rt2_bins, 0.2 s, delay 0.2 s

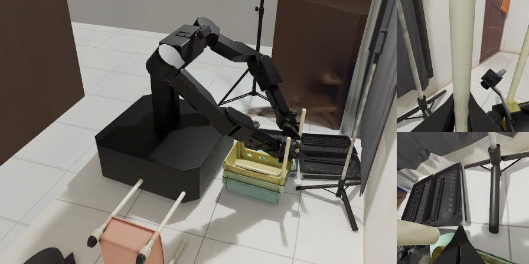R 694 73 200, 70 49 -52, 27 -86 -44, 0. L 694 87 312, 67 -74 4, -75 -67 0, 13. Base. Camera 889 -1525 1403, -35 75 -56, 91 42 0

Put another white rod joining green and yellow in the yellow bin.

0 128 128 128 129 127 128 255 103 127 91 132 145 123 255 128 128 128
